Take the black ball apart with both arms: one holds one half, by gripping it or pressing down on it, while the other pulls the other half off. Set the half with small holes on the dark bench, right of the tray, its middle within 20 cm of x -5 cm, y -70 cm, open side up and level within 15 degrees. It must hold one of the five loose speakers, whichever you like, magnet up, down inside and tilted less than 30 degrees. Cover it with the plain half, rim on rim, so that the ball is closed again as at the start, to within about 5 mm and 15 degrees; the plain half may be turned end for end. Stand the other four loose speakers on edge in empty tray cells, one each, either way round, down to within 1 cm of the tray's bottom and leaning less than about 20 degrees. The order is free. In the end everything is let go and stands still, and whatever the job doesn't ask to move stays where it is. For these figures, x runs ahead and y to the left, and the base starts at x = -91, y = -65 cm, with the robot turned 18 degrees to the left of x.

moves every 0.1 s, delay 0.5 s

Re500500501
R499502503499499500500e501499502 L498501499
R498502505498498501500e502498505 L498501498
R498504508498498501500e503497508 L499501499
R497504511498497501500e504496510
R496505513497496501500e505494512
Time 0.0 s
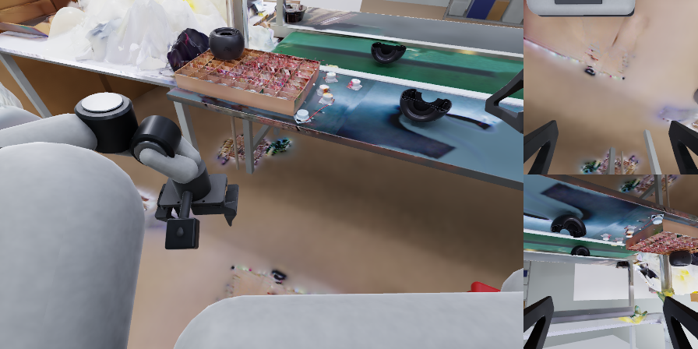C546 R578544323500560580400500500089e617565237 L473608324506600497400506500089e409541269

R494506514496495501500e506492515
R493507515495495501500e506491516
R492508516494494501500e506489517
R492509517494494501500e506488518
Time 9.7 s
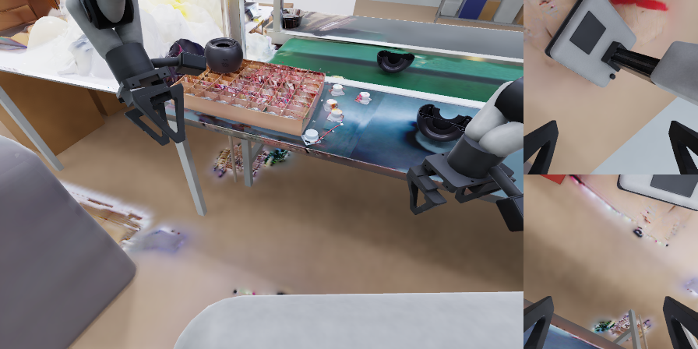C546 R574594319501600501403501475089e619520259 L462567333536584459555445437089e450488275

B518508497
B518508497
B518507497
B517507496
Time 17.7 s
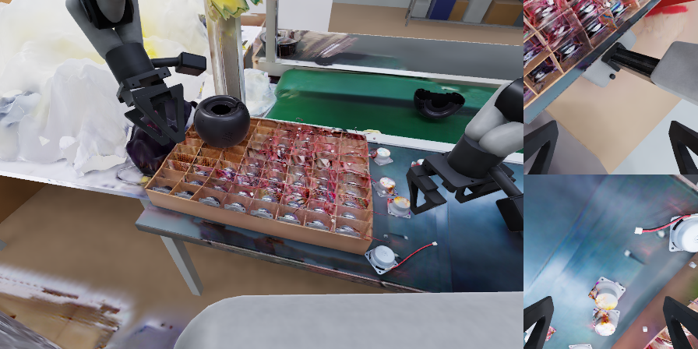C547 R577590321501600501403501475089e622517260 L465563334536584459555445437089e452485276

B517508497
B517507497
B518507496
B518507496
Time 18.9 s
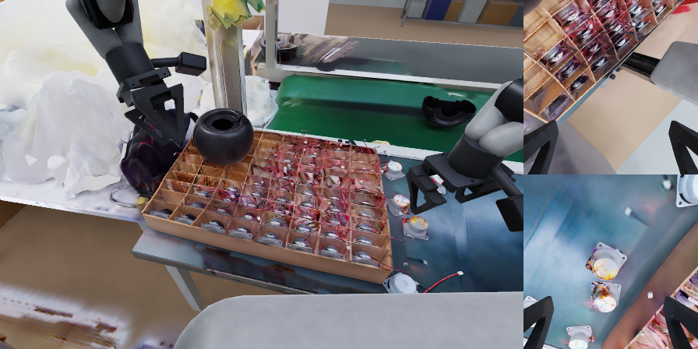C545 R575593318501600501403501476089e619520257 L463566333536584458555445437089e450488275

hold
hold
hold
R505511495499501500460
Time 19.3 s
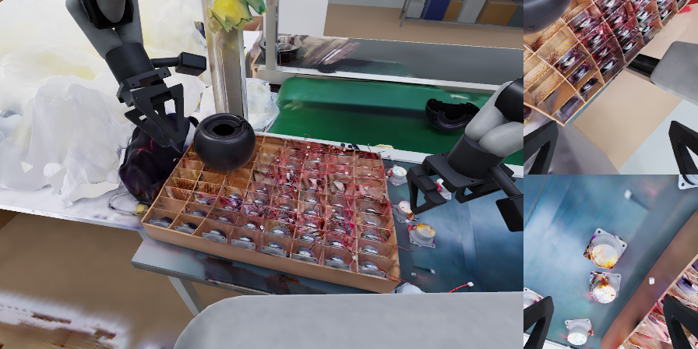C546 R578593319501600501404501474089e624520259 L466566331537584459556445438089e454487273

R509522489499501500460
R508528491499501499476
R503525495
R499522498
R499513498
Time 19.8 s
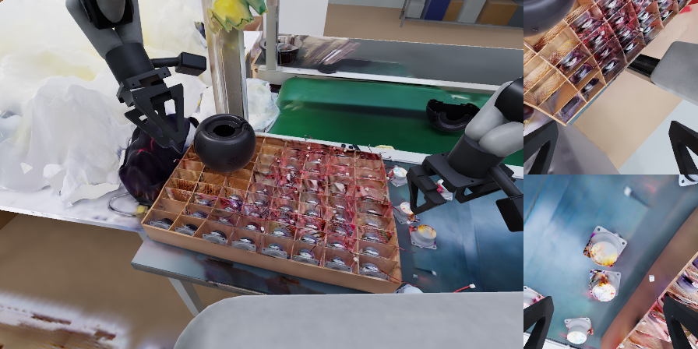C545 R576593321501600501403501474081e622519261 L464566334537584459556445438089e452487276

R499511499
R500511500
R499512499
R499510500
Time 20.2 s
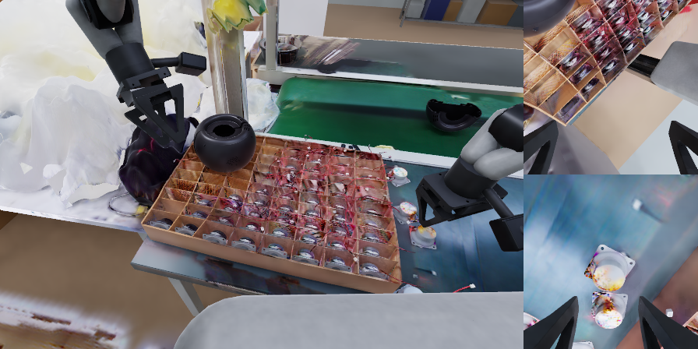C545 R578601319501600501403501475048e621519261 L464566334537584459556445438089e452487276

R499508500
R500508500
R501508500
R501509500
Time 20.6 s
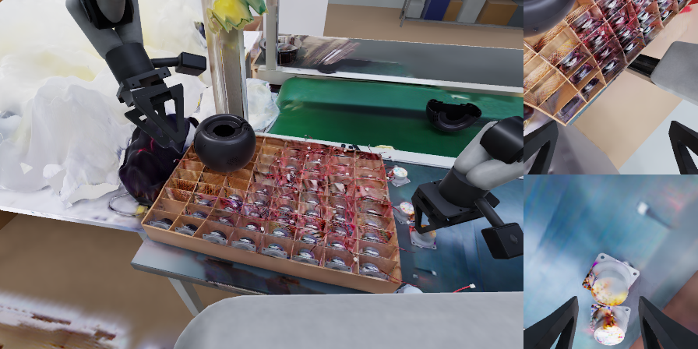C545 R578606319502600501403502475049e622522262 L464566334537584459556445438089e452487276

R501506500
R501504500
R501502500
hold
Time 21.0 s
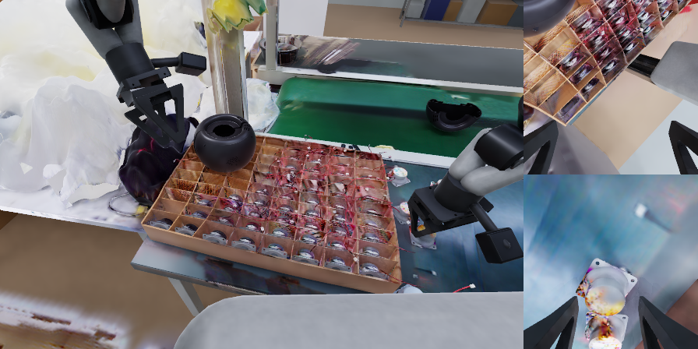C545 R578610319501600501403501475049e623524262 L464566334537584459556445438089e452487276

hold
hold
hold
hold
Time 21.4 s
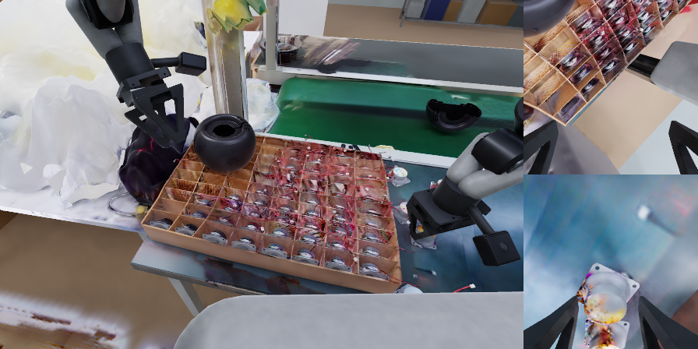C545 R578611319501600501403501475049e623526262 L464566334537584459556445438089e452487276

R500500501500500500473 L500500500500500500460
R500500500500500500473 L500500500500500500460
R500500500500500500486 L500500500500500500467
R500500500500500500490 L500500500500500500488
R500500500500500500490
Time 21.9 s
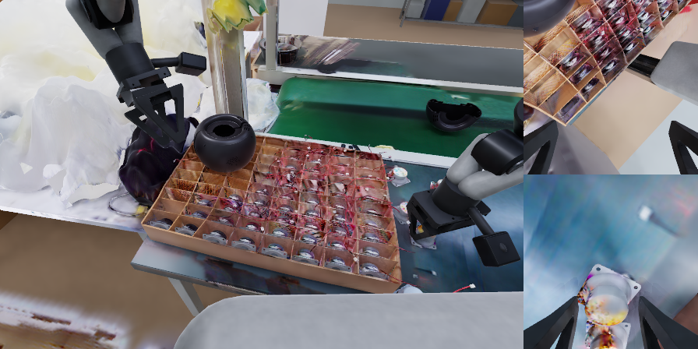C545 R578612319501600501403502475049e623526262 L464566334537584459556445438089e452487276

R500500500500500500490
hold
hold
R500493500
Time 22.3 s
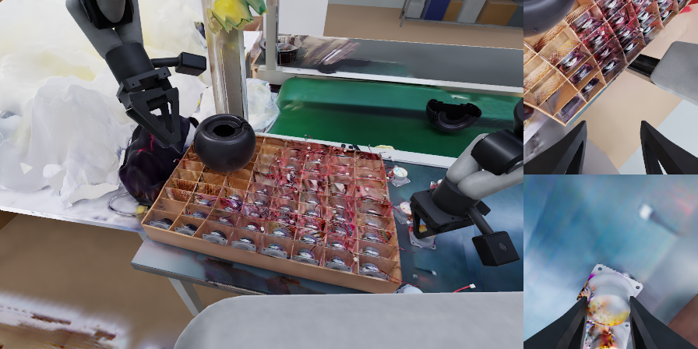C545 R578612319501600501403501475033e623526262 L464566334537584459556445438042e452487276

R500487500
R500483500
R499482501
R499482501 Le493503500
R500483500 Le492503500
R501486500
R497487501502499500490 L496502499
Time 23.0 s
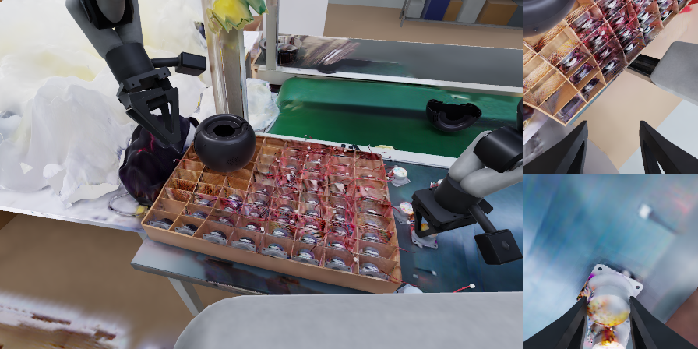C545 R578611319501600500403501476033e623525262 L464566334537584459556445438041e452487276

R492486502503499501490
R490485503503499501490
R490485503503499501490
R490485504504499501490
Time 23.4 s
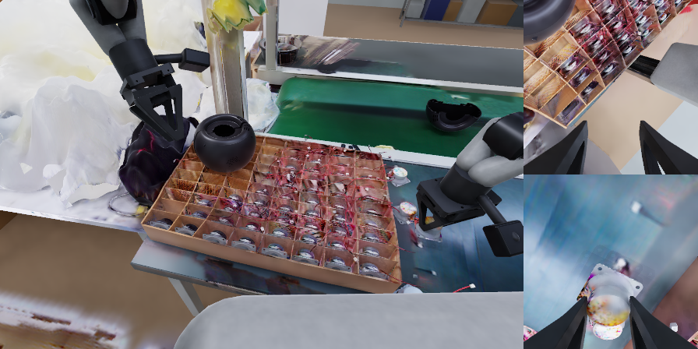C545 R578604319501600500403501477033e622520261 L465565335536584460555446437041e451487276

R492486504504499500490
R491488504503499501490
R489489504504500501490
R487489504504500501490
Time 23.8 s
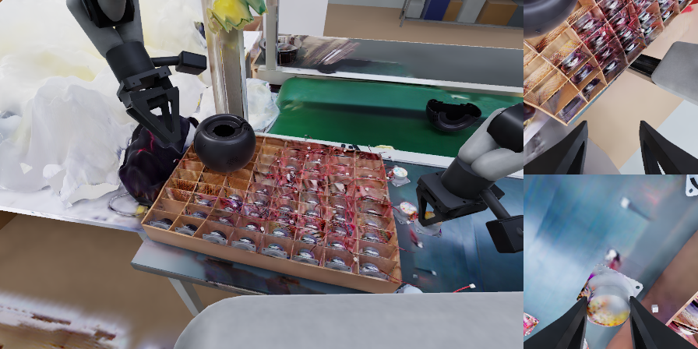C545 R575600319499600503403500475033e621517260 L464566335536584460556446437041e450488276

R487488503503499500490e499502498
R488489505504499500490
R486489505504499501490
R490491503503499501490
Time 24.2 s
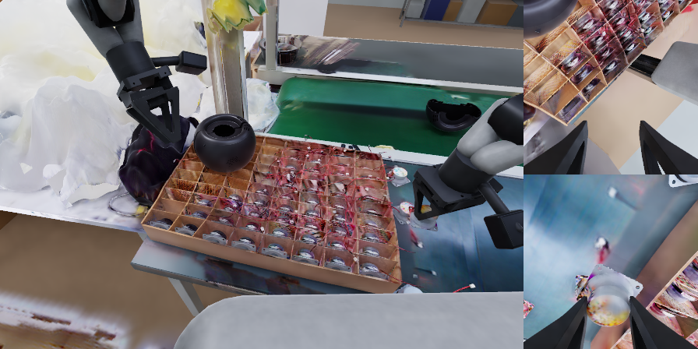C545 R571596320498600507403500474033e620515259 L464566335536584459556446437041e450488276

R490491503503499501490
R489489504504499500490
R487489504504499500490
R487488506504499500490
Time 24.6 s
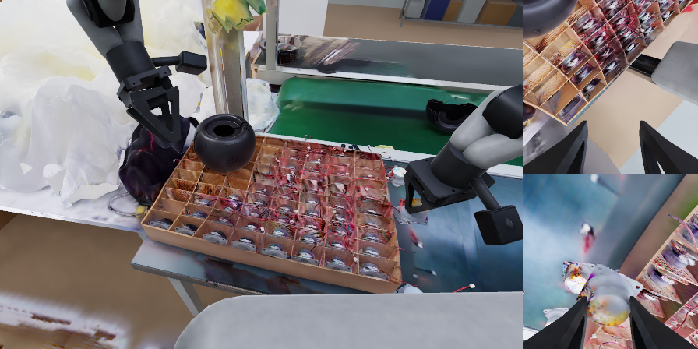C545 R566593321497599511404500473033e620515259 L464566335536584459556446437041e450488276

R487488506504499501490e495496500
R486489503504499501490e494493499 Le495502499
R491485510507499499490 Le495502499
R490484510506499501490
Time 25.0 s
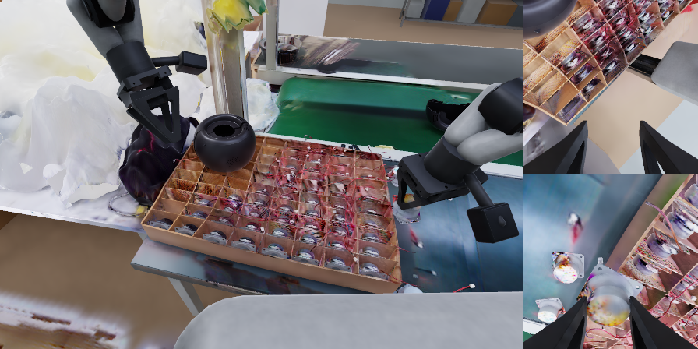C545 R562590321495599514404499472033e620515259 L464566335536584459556446437041e450488276

R488491503503499501490
R486490503503499501490
R486489503503499501490
R487489504504499500490
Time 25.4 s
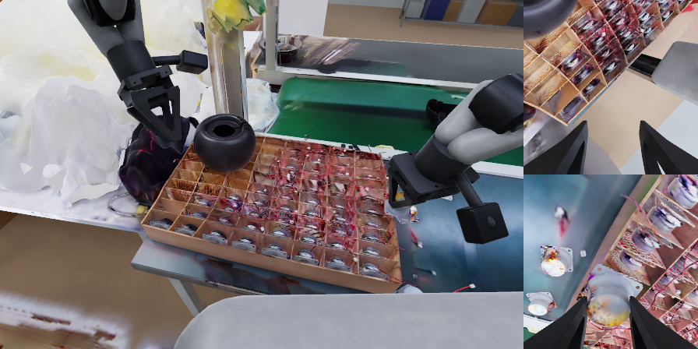C545 R558587322495598517404500472033e619515260 L464565335536584460556446437041e449488276

R487489503504499500490e495492501
R490491502e494490500
R492486508505499500490
R488486508505499501490
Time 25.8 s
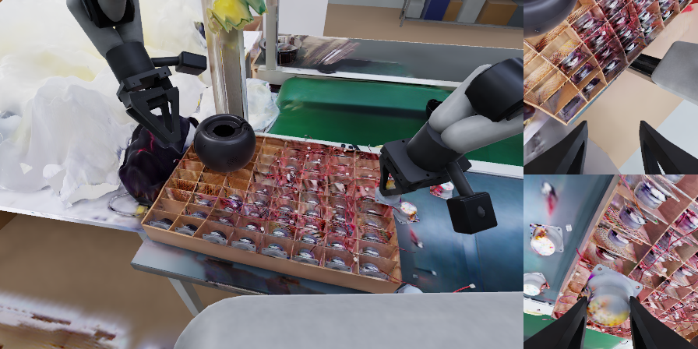C545 R553583323493597521404499471033e619514261 L464566335536584459556446437041e449488276

R486490504504499501490
R485489503504499501490
R487489502503499501490e495492502
R487489503503499501490e494490501
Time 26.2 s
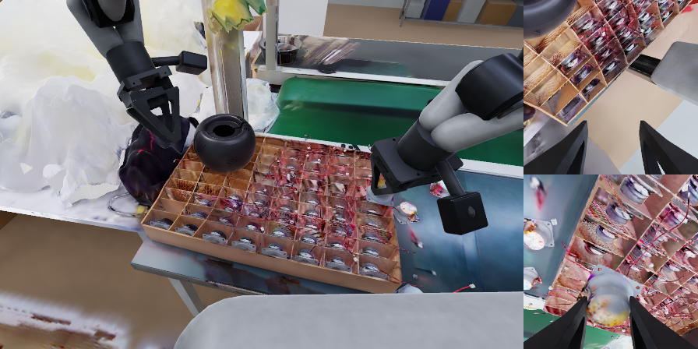C545 R549581323493597524405500470033e617513262 L464566335536584459556446437041e449488276

R491488506505499500490
R490488506505499500490
R488491503503499501490
R485489502503499501490
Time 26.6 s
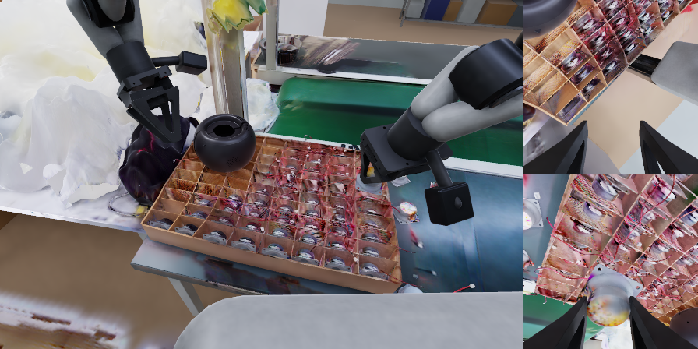C545 R544578325490595528405499469033e617513263 L464566335536584459556446437041e449488276

R487489502503499501490e493490502
R488490502503499500490e492488501
R489487506505499500490
R489488506505500501490
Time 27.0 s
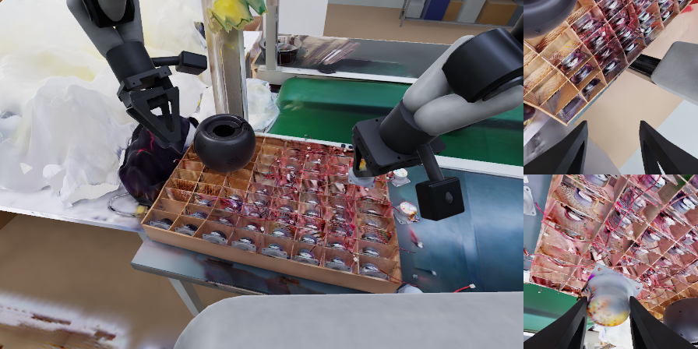C545 R540575326489594532405500468033e615510264 L464566335536584459556446437041e449488276

R494494502
R494494501
R492493502502499500490e493489500
R492493502e492487498
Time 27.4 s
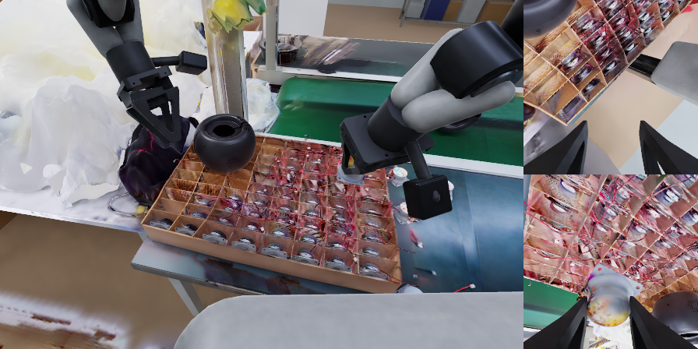C545 R536573326488594533405500468033e613508265 L464566335536584459556446437041e449488276

R493490504503499500490
R493490504504499501490
R493494502
R494494501
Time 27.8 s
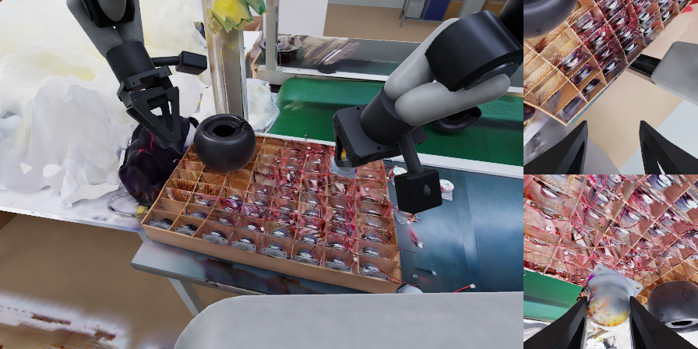C545 R532570327487592537405500468033e612507266 L464566335536584459556446437041e449488276

R494494501e493490498
R495494502502500500490e492488496
R494492502
R494492502
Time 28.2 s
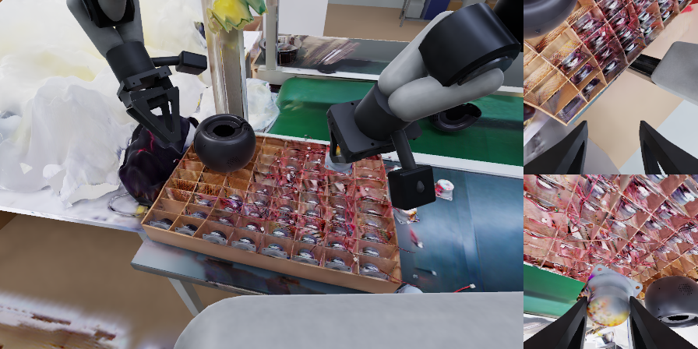C545 R530568328487591539406500467033e610504266 L464566335536584459556446437041e449488276

R495495502502499501490
R495495502
R495495502e493490497
R494494501e492489497
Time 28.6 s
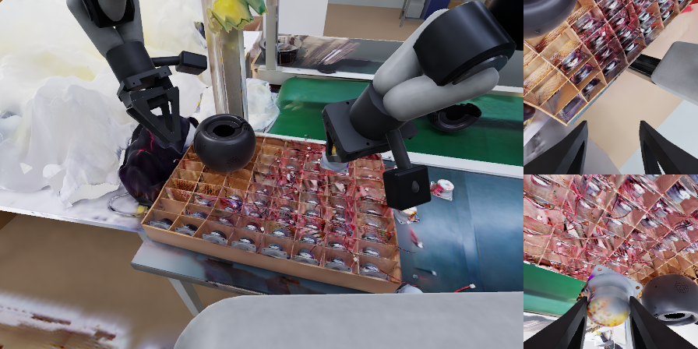C545 R529568328487591539406501467033e609502266 L464566335536584459556446437041e449488276

R494492503503500500490
R494493502
R497496501
R498497500
